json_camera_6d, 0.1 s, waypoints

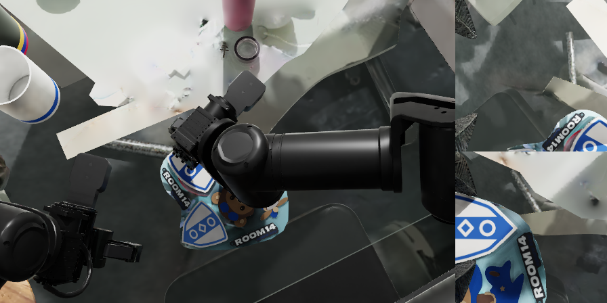R -45 10 988, -4 16 99, 75 66 -7, 83. L -217 158 910, 0 15 99, 97 23 -3, 94. Camera 981, 0 -16 -99
{"right": {"position": [-0.045, 0.010, 0.988], "rotation": [0.663, -0.734, 0.147, 0.748, 0.660, -0.074], "gripper": 0.083}, "left": {"position": [-0.217, 0.158, 0.910], "rotation": [0.229, -0.962, 0.149, 0.974, 0.226, -0.032], "gripper": 0.094}}

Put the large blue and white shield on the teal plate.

{"right": {"position": [-0.045, 0.010, 0.989], "rotation": [0.663, -0.734, 0.149, 0.747, 0.660, -0.075], "gripper": 0.095}, "left": {"position": [-0.217, 0.158, 0.910], "rotation": [0.230, -0.962, 0.149, 0.973, 0.228, -0.032], "gripper": 0.093}}
